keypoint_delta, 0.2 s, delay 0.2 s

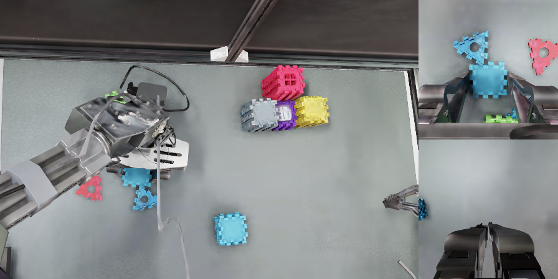R 448 608 10, -43 90 6, 90 43 7, 0. L 13 699 67, -4 97 -25, -99 -1 11, 49. Camera 713, 20 96 17, 98 -20 0

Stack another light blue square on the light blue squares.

R500500500500500500500500500 L513442495510502497497501505
